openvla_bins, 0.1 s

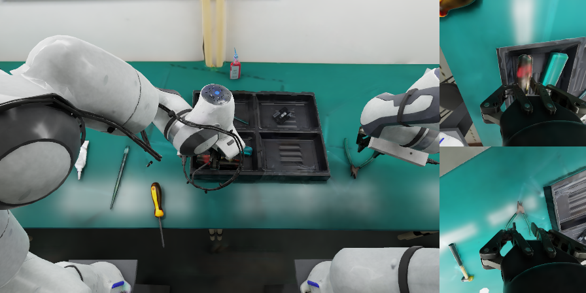R 475 16 851, 0 47 88, -91 -36 19, 44. L -12 47 897, -2 49 87, 10 -87 49, 36. Camera 847, 1 -47 -88

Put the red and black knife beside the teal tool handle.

128 128 128 128 128 128 128 128 128 128 128 128 128 1
